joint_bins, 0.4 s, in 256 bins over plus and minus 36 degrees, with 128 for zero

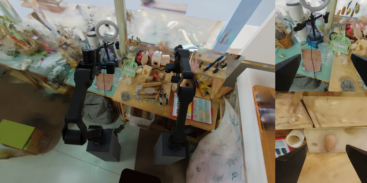R joints -1 130 117 -74 8 -79, 457 -263 169, 7 -13 -99, 97 -21 10, 66. L joints -1 70 75 -43 0 0, 358 225 376, 79 -2 -62, -2 -100 0, 86. Camera -196 -16 1039, 50 3 -86, 6 -100 0

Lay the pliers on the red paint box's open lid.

130 124 126 125 128 130 211 128 128 128 128 128 128 255
